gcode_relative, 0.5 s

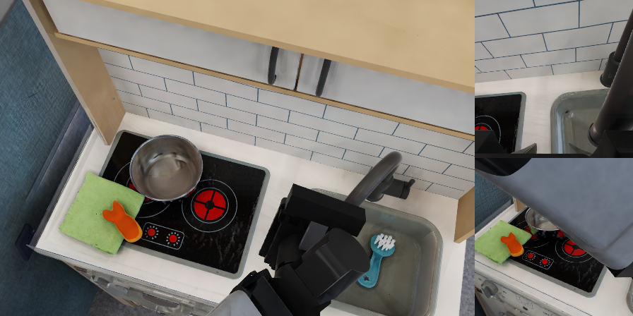R 379 -184 114, 81 7 -58, -2 -99 -14, 39. Camera 159 -163 823, 40 12 -91, 29 -96 0

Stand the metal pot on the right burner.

G91 G1 X16.7 Y68.5 Z17.6 A3.0 B4.2 C2.6 S40.0
